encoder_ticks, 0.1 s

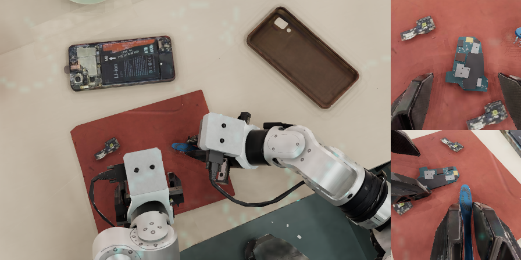R joints -28 -32 19 -23 20 52 30, 288 -27 35, 43 72 -55, 86 -52 -2, 11. L joints -33 21 -21 -28 -97 68 88, 270 50 25, 62 -15 -77, -24 -97 0, 60. Camera 86 49 933, 24 -10 -97, -37 -93 0
1728,1679,2268,1785,2271,2637,2384,11,1678,2287,1805,1734,946,2824,3052,60

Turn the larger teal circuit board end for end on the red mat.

1728,1679,2268,1785,2271,2637,2384,0,1678,2287,1805,1734,945,2824,3053,60
